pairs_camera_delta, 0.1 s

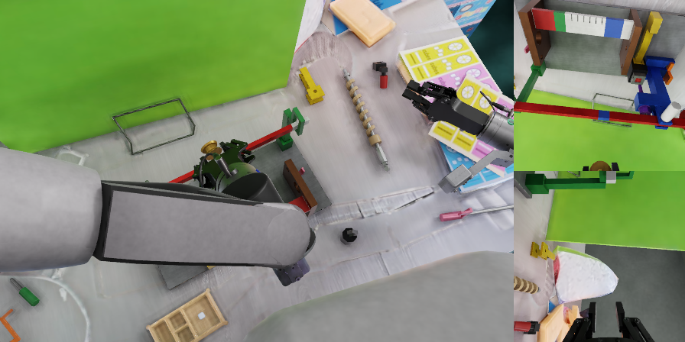R 288 -149 860, -84 -50 21, -3 -35 -94, 23. L -63 -23 703, -29 -28 91, -84 54 -10, 28. Camera 928, 0 -34 -94

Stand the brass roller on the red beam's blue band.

R: rotation rx=+0.0 ry=+0.0 rz=-0.1 grip=-1 | L: position x=-3 y=+6 z=+21 rotation rx=+0.2 ry=-2.1 rz=+3.4 grip=-28
